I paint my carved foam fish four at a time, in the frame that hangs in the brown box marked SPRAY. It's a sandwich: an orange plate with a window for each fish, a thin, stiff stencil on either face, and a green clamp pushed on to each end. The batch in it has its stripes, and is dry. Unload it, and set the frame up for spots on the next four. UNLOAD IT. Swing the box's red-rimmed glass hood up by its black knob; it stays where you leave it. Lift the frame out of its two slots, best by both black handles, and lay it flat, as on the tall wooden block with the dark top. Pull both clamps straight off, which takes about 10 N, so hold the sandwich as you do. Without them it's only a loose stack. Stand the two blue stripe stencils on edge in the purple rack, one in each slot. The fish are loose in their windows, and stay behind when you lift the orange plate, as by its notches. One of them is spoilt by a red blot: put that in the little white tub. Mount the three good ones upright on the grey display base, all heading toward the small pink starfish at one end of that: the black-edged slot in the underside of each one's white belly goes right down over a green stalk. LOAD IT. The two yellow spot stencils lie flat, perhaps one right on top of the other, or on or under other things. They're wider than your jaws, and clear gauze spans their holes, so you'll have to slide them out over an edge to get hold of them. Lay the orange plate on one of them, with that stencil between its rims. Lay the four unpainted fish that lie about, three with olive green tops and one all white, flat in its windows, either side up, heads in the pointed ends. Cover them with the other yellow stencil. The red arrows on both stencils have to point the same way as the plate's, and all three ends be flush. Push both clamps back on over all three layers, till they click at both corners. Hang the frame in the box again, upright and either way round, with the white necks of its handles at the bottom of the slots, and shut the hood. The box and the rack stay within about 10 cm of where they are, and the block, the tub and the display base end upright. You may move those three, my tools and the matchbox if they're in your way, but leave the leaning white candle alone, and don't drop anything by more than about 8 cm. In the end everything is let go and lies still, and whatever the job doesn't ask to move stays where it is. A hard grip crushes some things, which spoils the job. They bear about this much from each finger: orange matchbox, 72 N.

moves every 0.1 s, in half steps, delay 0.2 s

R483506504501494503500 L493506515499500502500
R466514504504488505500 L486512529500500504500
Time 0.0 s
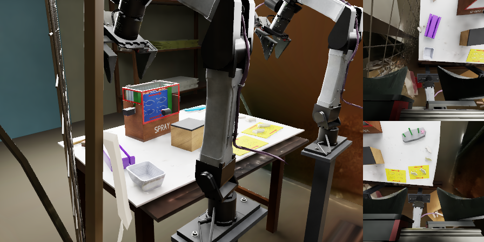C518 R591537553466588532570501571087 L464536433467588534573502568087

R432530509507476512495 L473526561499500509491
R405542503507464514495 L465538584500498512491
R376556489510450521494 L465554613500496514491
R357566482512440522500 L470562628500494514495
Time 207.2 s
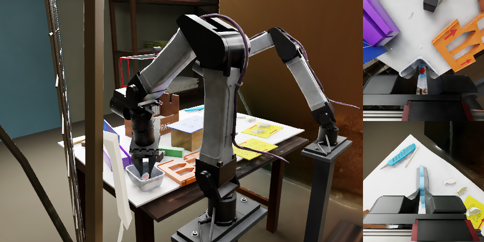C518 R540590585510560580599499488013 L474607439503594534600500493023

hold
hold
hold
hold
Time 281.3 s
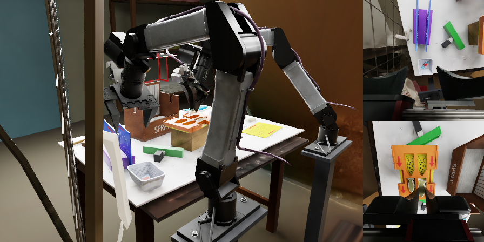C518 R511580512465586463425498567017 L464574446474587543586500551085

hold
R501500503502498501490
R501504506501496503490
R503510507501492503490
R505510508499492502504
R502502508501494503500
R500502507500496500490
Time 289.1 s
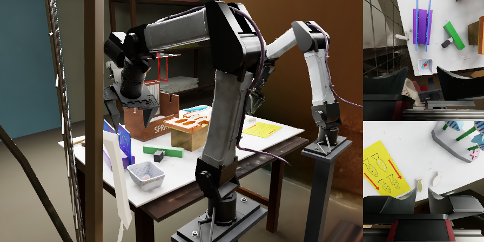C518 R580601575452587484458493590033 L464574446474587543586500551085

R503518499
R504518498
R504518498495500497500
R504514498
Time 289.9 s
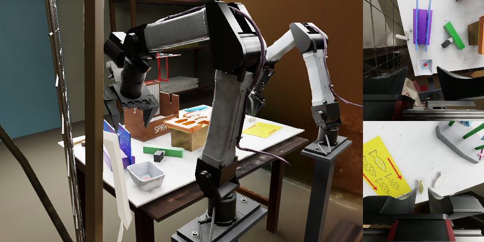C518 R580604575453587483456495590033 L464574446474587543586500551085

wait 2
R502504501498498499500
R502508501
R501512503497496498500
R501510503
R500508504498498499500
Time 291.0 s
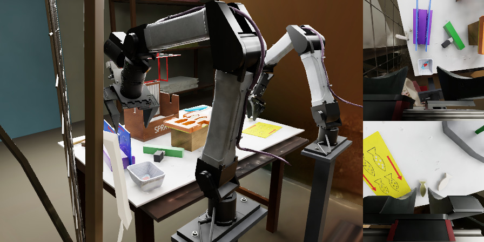C518 R581609574456587478455500589033 L464574446474587543586500551085

R495490511
R495490511
R495490511
R495490511
R496492509
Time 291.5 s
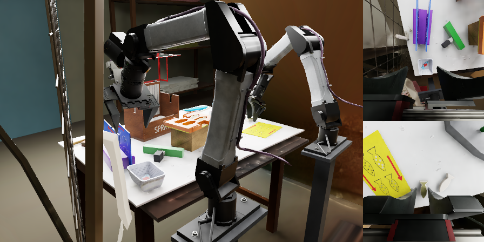C518 R581609574456587477455501589033 L464574446474587543586500551085

R498494506
R498498503
R499498502
hold
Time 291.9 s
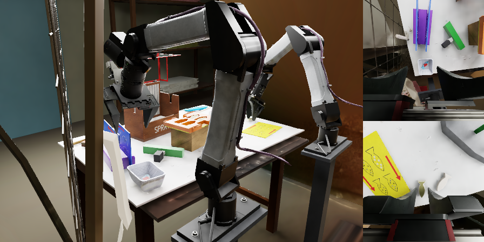C518 R580608575455587478455500589033 L464574446474587543586500551085

hold
hold
R500500500500500500477
R500500500500500500477
R499492502502500501486
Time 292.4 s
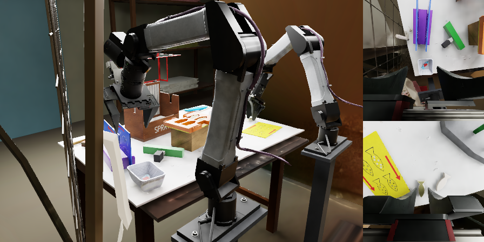C518 R580608575455587478455499589024 L464574446474587543586500551085

R499486502505500503500
R497472508509500504500
R496460509513500506500
R473452490509494504506
R451444469508488503500
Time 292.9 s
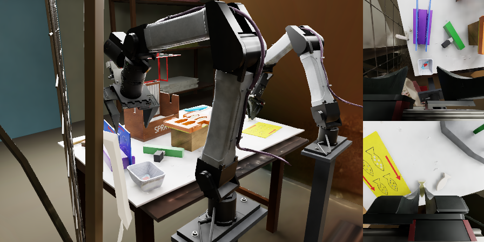C518 R580608575455587478455499589014 L464574446474587543586500551085

R423436436504482498500
R401428410502478497500
R389416402502478497500
R387408403504480498500
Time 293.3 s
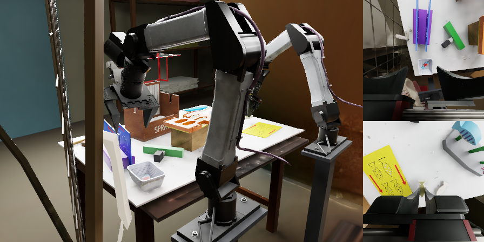C518 R573603568459587474448501585014 L464574446474587543586500551085

R387406403506484502500
R388406401507486504500
R396406392507490504500
R400406390506490506500
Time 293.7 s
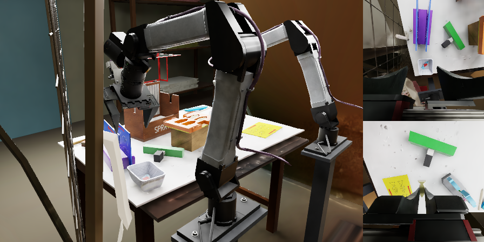C518 R553591551466588468435503576014 L464574446474587543586500551085

R404418379502492504500
R406430377501494506500
R407458371499496502500
R408478367497498498500
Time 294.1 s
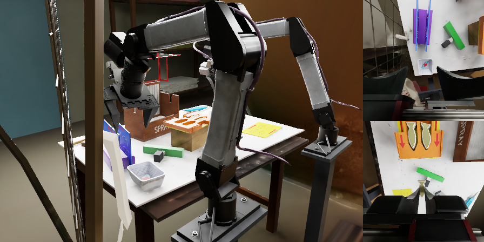C518 R533574530464587467427496568014 L464574446474587543586500551085

R407500368495502497500
R403514370494506498500
R415526385496508500500
R426528397496508500500
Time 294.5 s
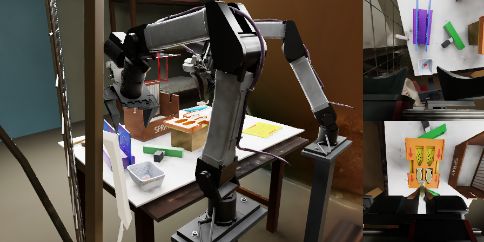C518 R516572508466587464423496564014 L464574446474587543586500551085

R455532430497508498500
R472534458498508499500
R489522481500506500500
R501520491499506497500
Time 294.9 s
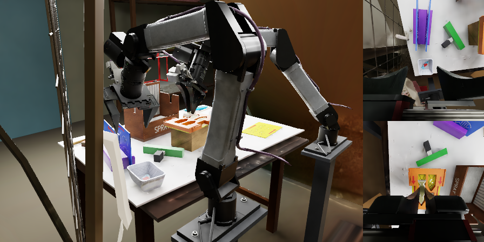C518 R506577494464585462424497565014 L464574446474587543586500551085

R507518493500504496500
R507512493
R505506492
R507506490
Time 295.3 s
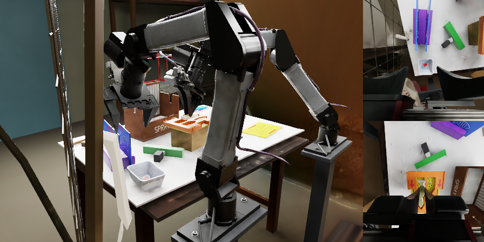C518 R505579494464586463426497567014 L464574446474587543586500551085

R505500492
R503494492
R500488496
R501488498
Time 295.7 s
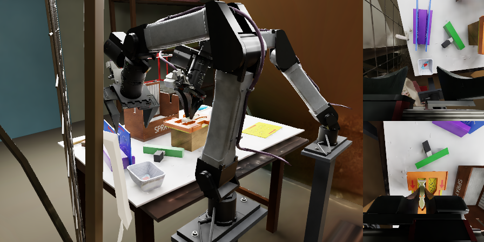C518 R506581494465586463426499567014 L464574446474587543586500551085

R500490500
R500488500
R500488500
R500490500
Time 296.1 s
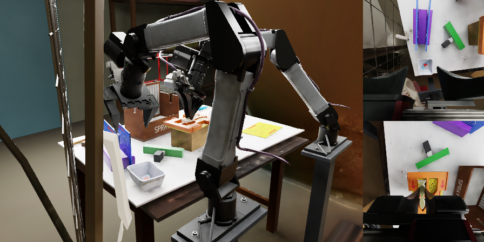C518 R506581493465586464426498567014 L464574446474587543586500551085

R500494500
hold
hold
hold
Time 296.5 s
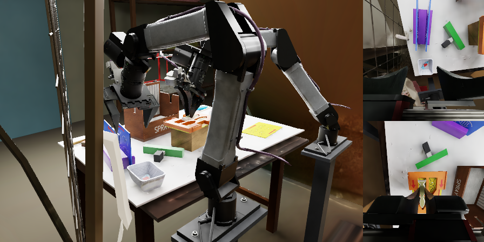C518 R506580493464586464426497567014 L464574446474587543586500551085

R500506500
R500508500
R503512499500498500500
R503514499
R503512499
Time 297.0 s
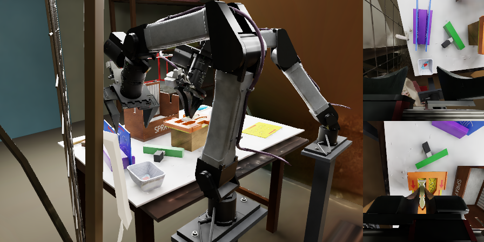C518 R506581493464586464426497567014 L464574446474587543586500551085

R501508498
hold
hold
hold
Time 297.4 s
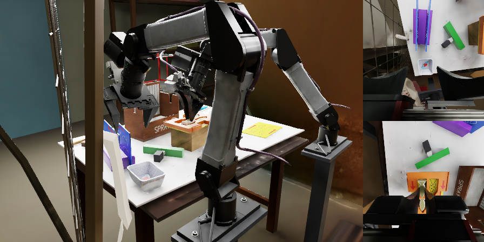C518 R506583493464586464426498567014 L464574446474587543586500551085

hold
R500500500
hold
R500502500500500500514
R500502500500500500514
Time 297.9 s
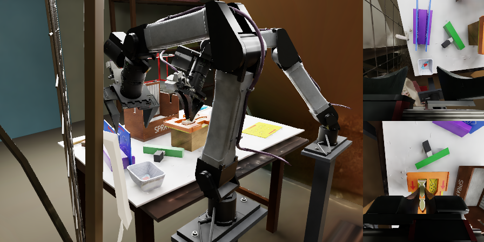C518 R506583493464586464426497567014 L464574446474587543586500551085

R500502500500500500509
hold
hold
hold
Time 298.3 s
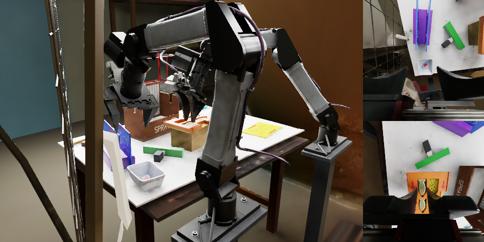C518 R506583493464586464426497567027 L464574446474587543586500551085

R500494500
R500488500501500503500
R500474500501500506500
R500462500500500507500
R500464500500500507500
R500470500500500507500
R500480500
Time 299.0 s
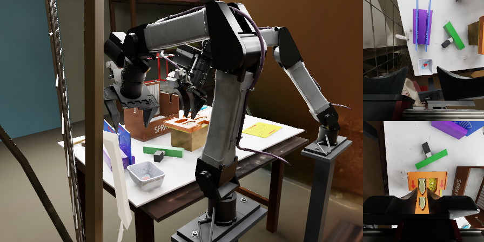C518 R506579493461585464426495567027 L464574446474587543586500551085

R500488500
hold
hold
hold
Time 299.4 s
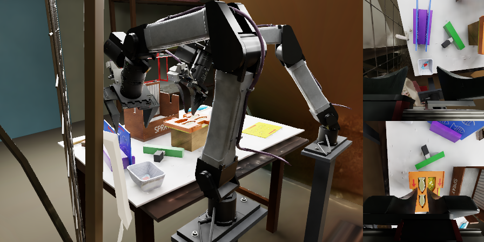C518 R507577493459584464426493567027 L464574446474587543586500551085

R505500518498504499500
R512496534498508496500
R529492566494514494500
R544484595493522493500
R563476624490530493500
R577474635489536495500
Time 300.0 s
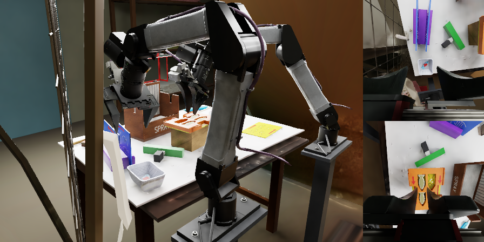C518 R510576500460585465430496571027 L464574446474587543586500551085

R591476632485538493505
R599480626483538494505
R601494624483538496505
R600504622484538499500
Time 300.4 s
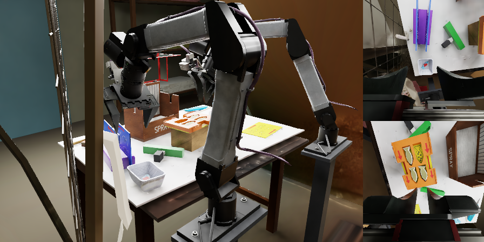C518 R524571523455584470447502585031 L464574446474587543586500551085

R592522623485538505500
R582534627489536510500
R576550625492534512500
R573560623494530513500
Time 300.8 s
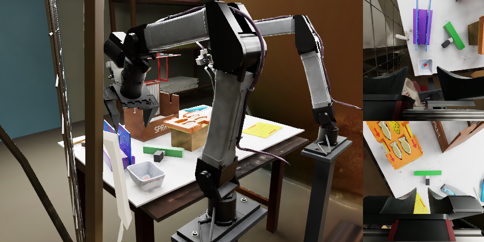C518 R540574546447581476469507595033 L464574446474587543586500551085

R571568619499526516500
R570576617501524517500
R577584609504522517500
R583590604504522517500
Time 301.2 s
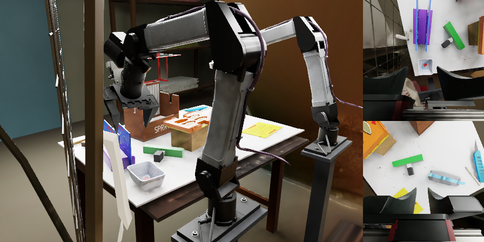C518 R551583568436576490486502599033 L464574446474587543586500551085

R584594583500520512500
R582594565496516509500
R558586535494510506500
R537576517493504503500
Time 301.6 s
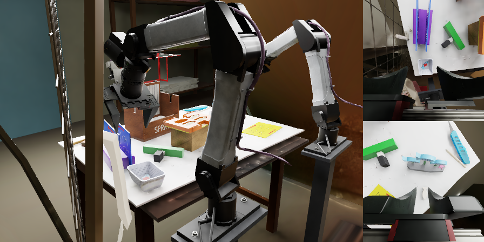C518 R565594586428569505500493600033 L464574446474587543586500551085

R517558499490500501500
R510544495490500501500
R509534497491502499500
R511532498491502499500
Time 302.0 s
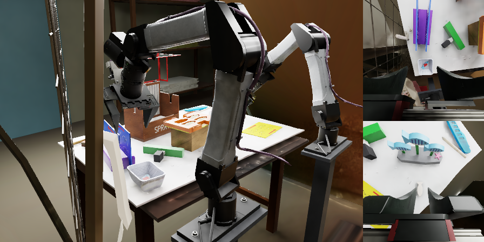C518 R568599588427568507502492600033 L464574446474587543586500551085

R511530498491502499500
R511530498491502499500
R508526498491502499500
R504516498
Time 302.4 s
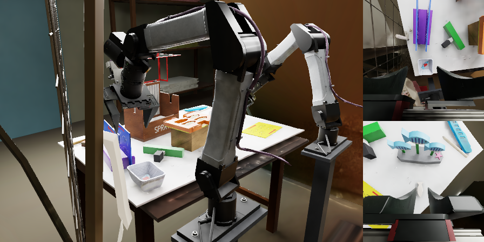C518 R569601588427568506502493600033 L464574446474587543586500551085

R501506498
hold
hold
hold
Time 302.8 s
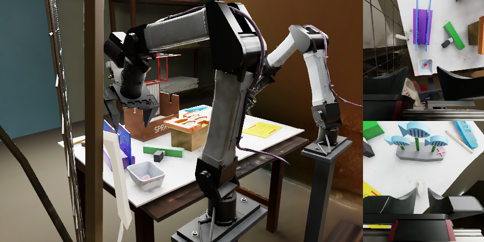C518 R569603588427568505502496600033 L464574446474587543586500551085

R500506500
R503510499498498499500
R504516498497496498500
R502518497495496497500
R501514498
R498508503498498499500
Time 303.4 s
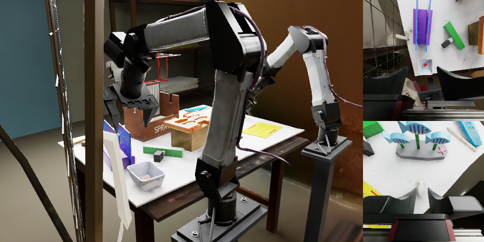C518 R570606587428569502502499600033 L464574446474587543586500551085

R498504503
R497502505
R497496505
R497494505
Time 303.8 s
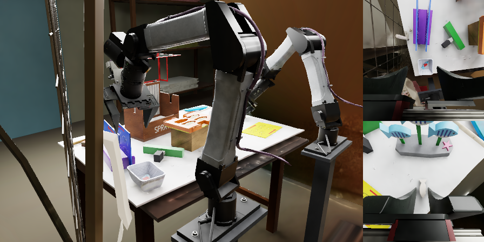C518 R570608586428570500501501600033 L464574446474587543586500551085

R497494508
R497494508
R497494508
R496494507
R497494508
R497494508
R498494506
R498494503
R499496502
